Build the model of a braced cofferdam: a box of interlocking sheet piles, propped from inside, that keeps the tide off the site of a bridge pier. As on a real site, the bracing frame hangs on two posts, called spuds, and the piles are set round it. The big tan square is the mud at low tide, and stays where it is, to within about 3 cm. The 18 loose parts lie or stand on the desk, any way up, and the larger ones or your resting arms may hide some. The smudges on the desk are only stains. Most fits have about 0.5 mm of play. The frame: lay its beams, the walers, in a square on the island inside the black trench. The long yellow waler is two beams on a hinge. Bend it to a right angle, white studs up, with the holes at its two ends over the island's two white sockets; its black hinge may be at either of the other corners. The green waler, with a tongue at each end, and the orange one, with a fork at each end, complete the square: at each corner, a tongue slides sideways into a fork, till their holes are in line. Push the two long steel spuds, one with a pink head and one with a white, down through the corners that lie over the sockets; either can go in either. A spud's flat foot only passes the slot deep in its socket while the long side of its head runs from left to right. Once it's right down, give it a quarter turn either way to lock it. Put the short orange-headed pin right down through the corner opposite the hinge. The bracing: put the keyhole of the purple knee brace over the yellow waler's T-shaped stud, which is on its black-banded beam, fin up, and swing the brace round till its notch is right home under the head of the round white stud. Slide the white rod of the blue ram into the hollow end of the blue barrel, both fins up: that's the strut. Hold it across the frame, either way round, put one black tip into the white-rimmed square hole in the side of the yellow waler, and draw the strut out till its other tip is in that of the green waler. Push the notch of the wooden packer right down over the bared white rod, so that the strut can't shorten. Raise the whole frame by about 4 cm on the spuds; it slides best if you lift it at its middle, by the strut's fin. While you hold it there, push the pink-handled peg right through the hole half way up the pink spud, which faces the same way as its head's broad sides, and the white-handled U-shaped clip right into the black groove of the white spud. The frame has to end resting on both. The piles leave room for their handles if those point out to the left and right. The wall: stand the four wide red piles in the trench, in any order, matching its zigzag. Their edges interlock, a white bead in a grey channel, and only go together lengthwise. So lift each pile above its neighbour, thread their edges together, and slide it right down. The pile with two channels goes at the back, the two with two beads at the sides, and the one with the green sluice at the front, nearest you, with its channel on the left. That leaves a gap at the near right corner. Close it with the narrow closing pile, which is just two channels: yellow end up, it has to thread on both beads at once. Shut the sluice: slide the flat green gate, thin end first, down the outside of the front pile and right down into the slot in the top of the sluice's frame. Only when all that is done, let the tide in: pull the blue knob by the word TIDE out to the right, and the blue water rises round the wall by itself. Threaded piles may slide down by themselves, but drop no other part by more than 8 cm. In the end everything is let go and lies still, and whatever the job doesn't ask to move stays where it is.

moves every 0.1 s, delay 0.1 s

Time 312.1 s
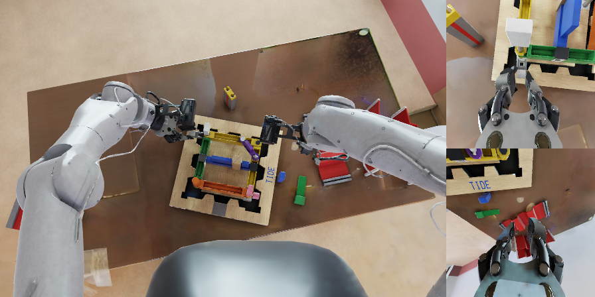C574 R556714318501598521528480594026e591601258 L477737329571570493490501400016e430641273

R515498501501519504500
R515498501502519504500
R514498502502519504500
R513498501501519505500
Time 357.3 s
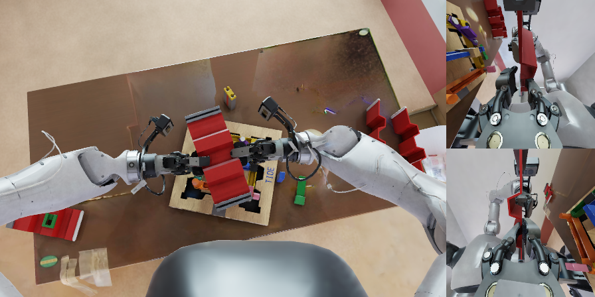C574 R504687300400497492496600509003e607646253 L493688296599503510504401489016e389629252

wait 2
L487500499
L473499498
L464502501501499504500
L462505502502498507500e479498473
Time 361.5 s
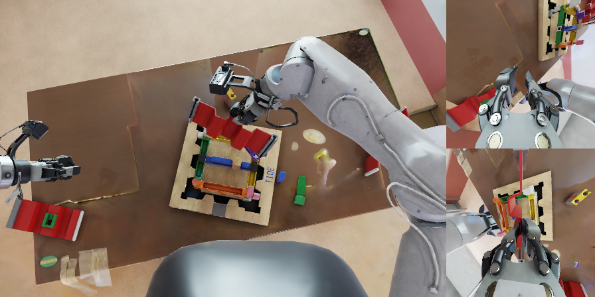C574 R508697324449585485532535588003e579623268 L405711297562575523578444472016e371625214

R500505512512492488498
R500506512513492488498
R501508510512492488498
R501509508511492489498
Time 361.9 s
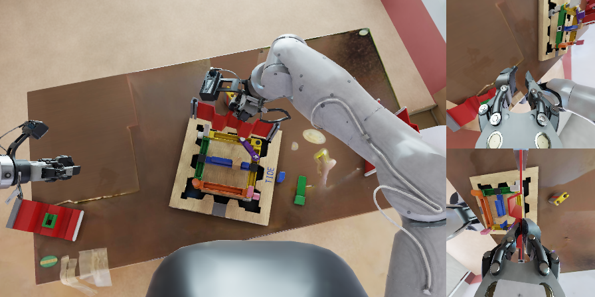C574 R509700330467594498525510596003e573620269 L405711297562575523578444472016e371625214

R501506505507495493498
R500506501502498497498
R501507502
R501509502
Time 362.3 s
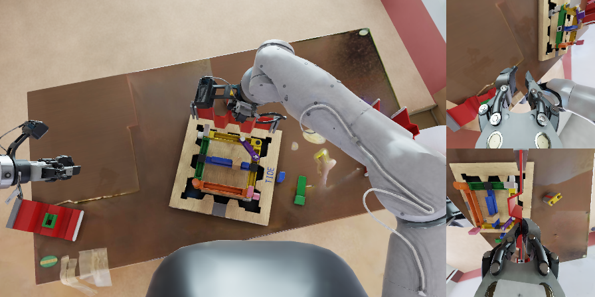C574 R508702332475597505520501598003e570618269 L405711297562575523578444472016e371625214

R502510501
R501510500
R501510500
R501508500
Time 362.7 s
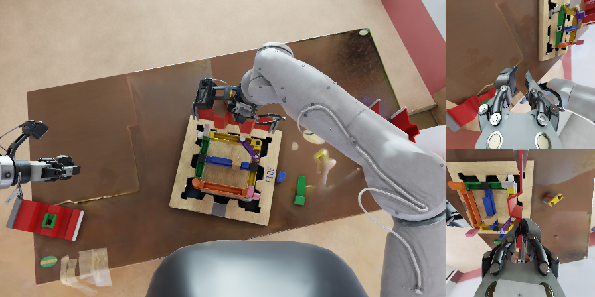C574 R508705332475597505519500598003e570620269 L405711297562575523578444472016e371625214

R501505501
R501502501
R501502500
R502502500
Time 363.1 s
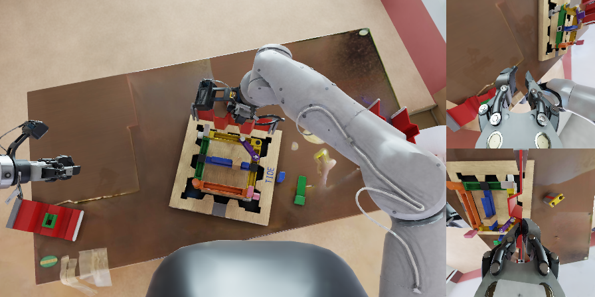C574 R509707332475597504520501598003e569621270 L405711297562575523578444472016e371625214

R502502500
R502502500
R501502500
R502502500
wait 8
R501505501
R502511503
R502518502
R500521500
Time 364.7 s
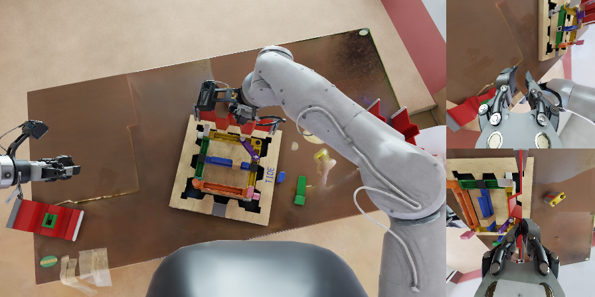C574 R510710333475597505520500598003e569623270 L405711297562575523578444472016e371625214

R499523498
R499523499
R499523499
R498523499
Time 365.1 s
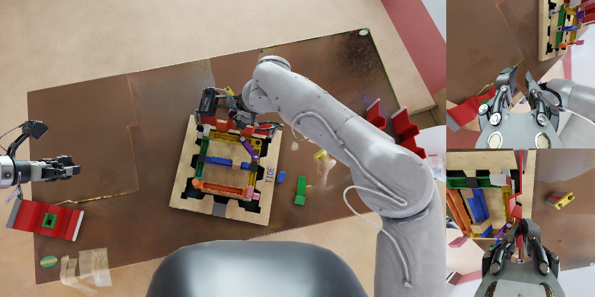C574 R510718332475597505520501598003e568627270 L405711297562575523578444472016e371625214

R498514499
R499510499
R499508501
R499509500
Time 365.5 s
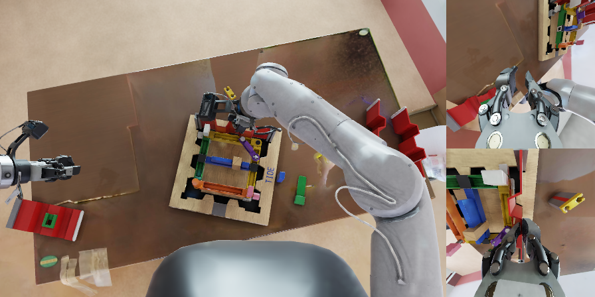C574 R510724332475597504520501598003e567631270 L405711297562575523578444472016e371625214

R498508500
R499508500
R499508500
R499506500
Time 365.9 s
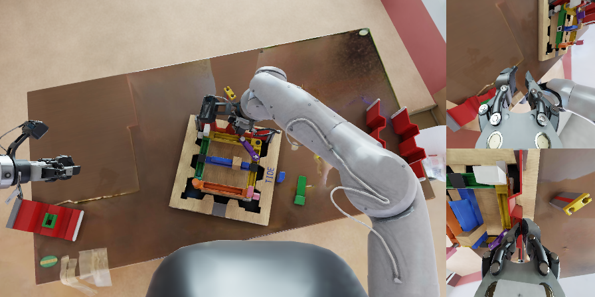C574 R510728332475597504520501598003e566633270 L405711297562575523578444472016e371625214

R499506500
R499507501
R499508500
R499504500
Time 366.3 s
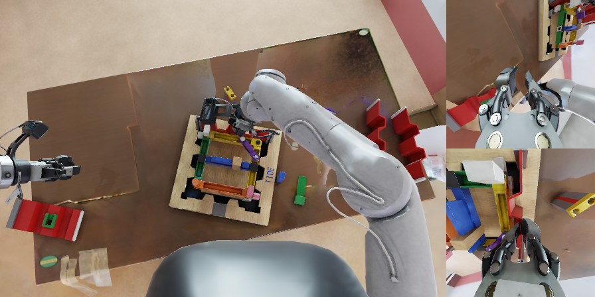C574 R510730332475597504520501598003e565635270 L405711297562575523578444472016e371625214

hold
hold
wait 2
R499500501500500500514
R499500500500500500509
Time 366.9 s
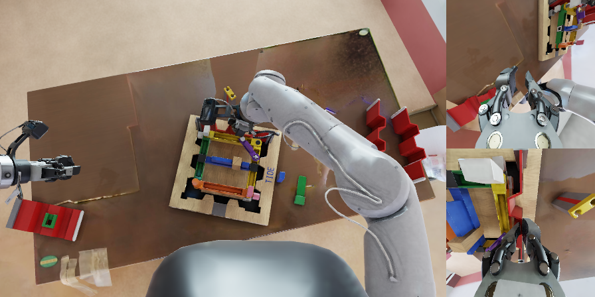C574 R510731332475597504520501598004e565635270 L405711297562575523578444472016e371625214

R499500500499500500506
hold
hold
hold
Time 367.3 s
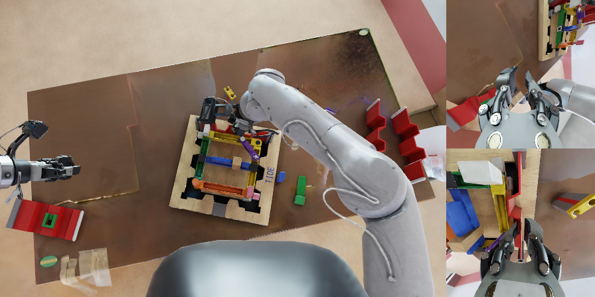C574 R509731332475597504520501598012e564635270 L405711297562575523578444472016e371625214

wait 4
R504487499500500500507
R507473498500500500507
R521472499501506500505
R532480498502512500500
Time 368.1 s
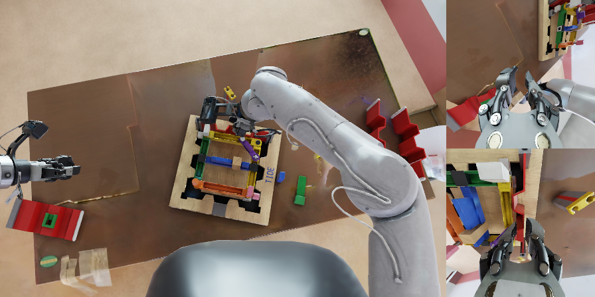C574 R511726331475597504521502598017e568632270 L405711297562575523578444472016e371625214

R534488496500511500500
R534492495500512500500
R537495495501514500500
R535497493500512500500
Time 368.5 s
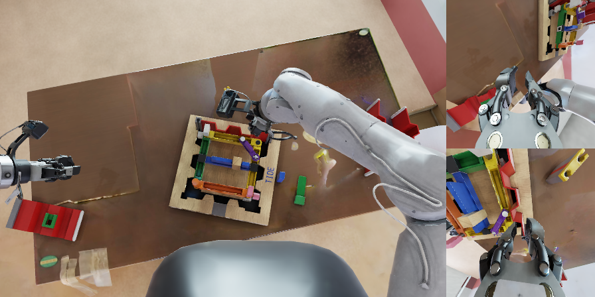C574 R523722330476597509538501593018e580625268 L405711297562575523578444472016e371625214

R535497494500513500500
R536497494500514500500
R535498494500513500500
R535498494500513500500
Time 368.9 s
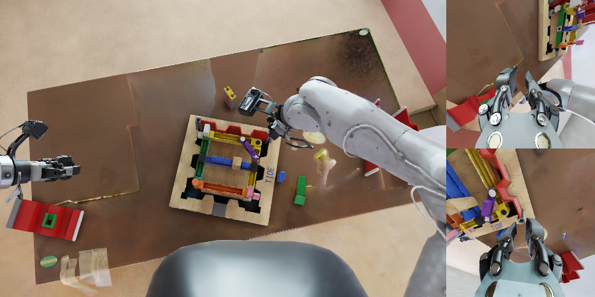C574 R536721327478597513554501584018e592622264 L405711297562575523578444472016e371625214

R536498494500514500500
R534498494500513500500
R534497494500513500500
R536497493501514500500
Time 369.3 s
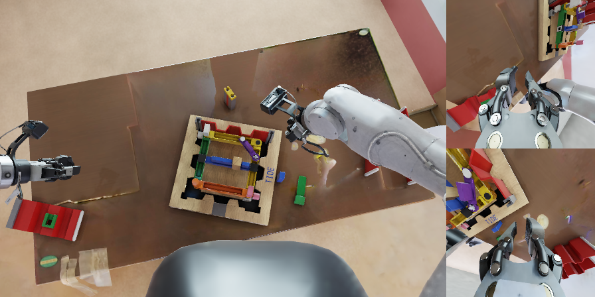C574 R550721325481597516569501572018e601621259 L405711297562575523578444472016e371625214

R534498494501513500500
R534498494500513500500
R536497494500514500500
R534497494500513500500
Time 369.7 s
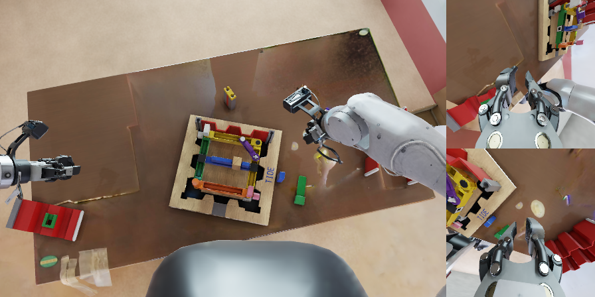C574 R563721323485597520581500558018e609620253 L405711297562575523578444472016e371625214

R534498493500513500500
R535498493501514500500
R533498494501513500500
R533498494500513501500
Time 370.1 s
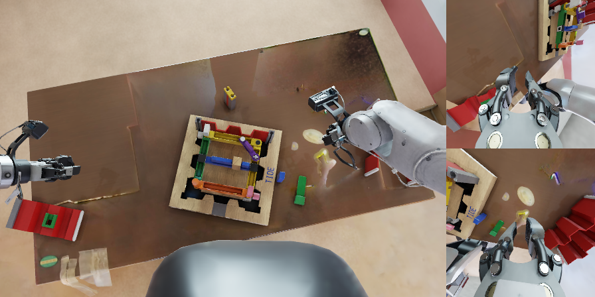C574 R576720321490597523591500542018e615620247 L405711297562575523578444472016e371625214

R536498494500515501500
R534498494501514500500
R533498493501513500500
R534498493500514500500
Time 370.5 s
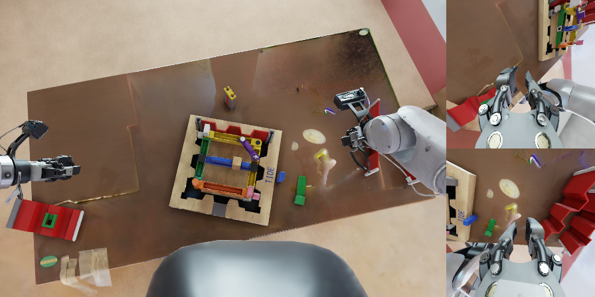C574 R588720319493597524597500526018e620620241 L404711297562575523578444472016e371625214

R534498494500513500500
R534498494501513500500
R537498493501515500500
R534498494500514500500
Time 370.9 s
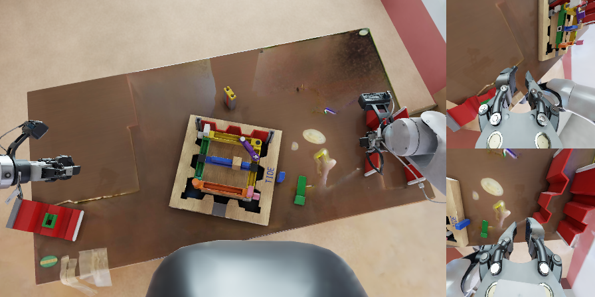C574 R602720317498597525600500506018e624621235 L404711297562575523578444472016e371625214

R530500496500512500500
R526502497501510500500
R523503497501508500500
R518503497500507500500
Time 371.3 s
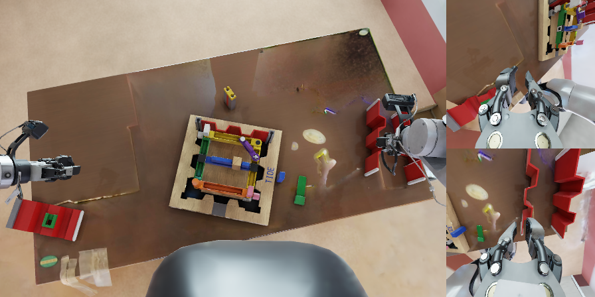C574 R613720316502597525600500491018e627623231 L404711297562575523578444472016e371625214

R514503497500506500500
R509505499500503500500
R506507500
R503508501
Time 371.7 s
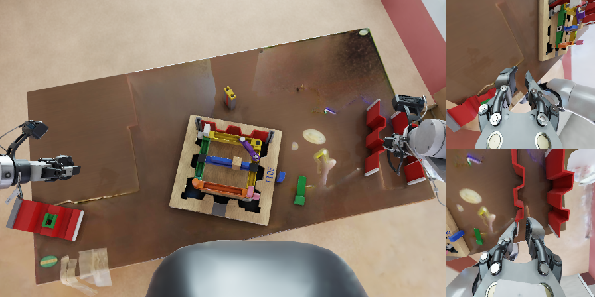C574 R617721315504597525599500485018e627623230 L404711297562575523578444472016e371625214

R502508502
R502508502
R502507502
R501504501
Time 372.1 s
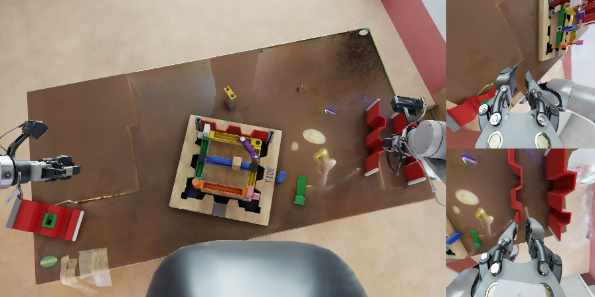C574 R619724316504597525599500484018e627624232 L404711297562575523578444472016e371625214

hold
hold
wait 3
R500507502
R500515504
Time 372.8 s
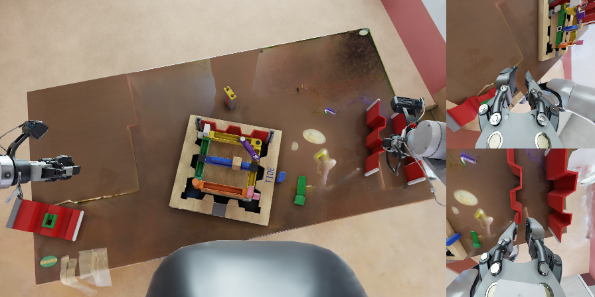C574 R619725316504597525599500484018e626625233 L404711297562575523578444472016e371625214

R500513502
R500511501500501500500
R501511503
R501512502
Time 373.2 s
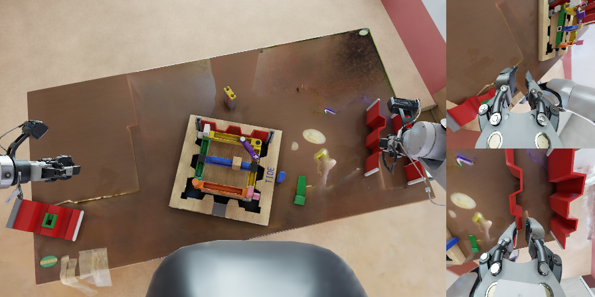C574 R619730317504597526599501484018e625627235 L404711297562575523578444472016e371625214

R501510501
R500506501
R500505501
R500506502
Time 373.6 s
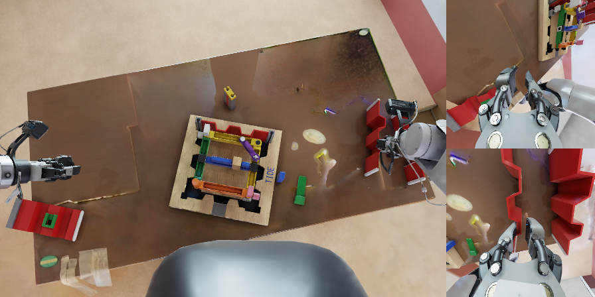C574 R619733318504597526599501483018e624628237 L404711297562575523578444472016e371625214

R500507502
R500507501
R500504501
hold
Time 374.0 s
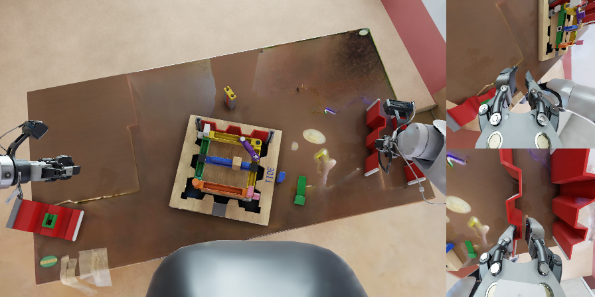C574 R619736319504597526599501483018e623629238 L404711297562575523578444472016e371625214

hold
hold
hold
R500500499500500500482
R500500499500500500482
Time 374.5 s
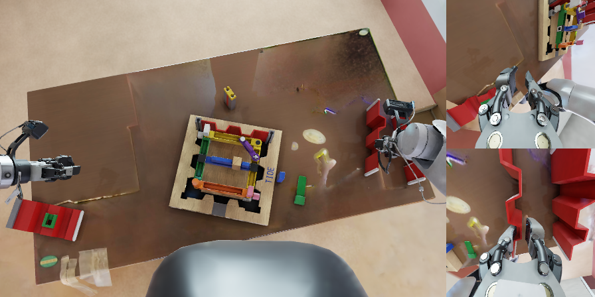C574 R619736319504597526599500483013e623629238 L404711297562575523578444472016e371625214

R500500500500500500491
hold
hold
hold
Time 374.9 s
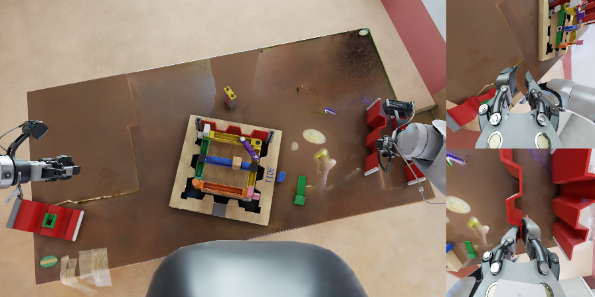C574 R619736319504597526599501484003e623629238 L404711297562575523578444472016e371625214

R500486500 L508498502505503499500
R500472500 L517497505510506497500
R489467501499502505498 L523496504512508496500
R478470501497504509498 L524497504512508496500
R479477501498504508498 L520497503510506497500
